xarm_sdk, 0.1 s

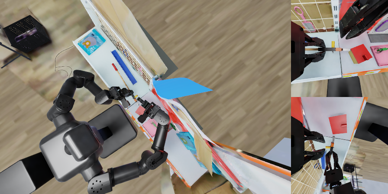R 432 58 130, -15 59 -79, -26 75 61, 27. L 399 153 77, 37 -11 -92, -93 0 -37, 16. Camera 418 -52 1194, 6 10 -99, 84 -55 0
right.set_servo_cartesian([432.2, 58.0, 130.3, 142.5, 2.1, -162.8])
right.set_gripper_position(244)
left.set_servo_cartesian([398.9, 152.7, 76.9, -158.3, -5.9, -92.6])
left.set_gripper_position(144)

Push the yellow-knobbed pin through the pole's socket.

right.set_servo_cartesian([433.7, 43.5, 135.0, 142.3, 2.3, -162.9])
right.set_gripper_position(253)
left.set_servo_cartesian([399.9, 153.6, 74.1, -160.8, -6.1, -90.3])
left.set_gripper_position(0)
